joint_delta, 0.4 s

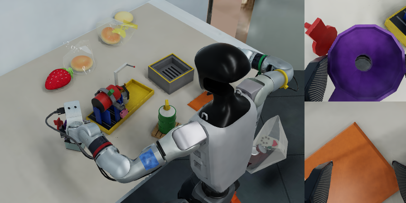R joints -2 -82 0 -7 45 28 64, 233 -227 59, 24 63 -74, 83 -52 -18, 60. L joints -34 68 -7 12 -43 47 -34, 378 286 110, 70 -32 -63, -43 -90 -3, 68. Camera -424 649 1089, 52 -47 -72, -67 -74 0

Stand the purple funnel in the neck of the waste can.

R500500500500500500500501 L522496504498501486506489
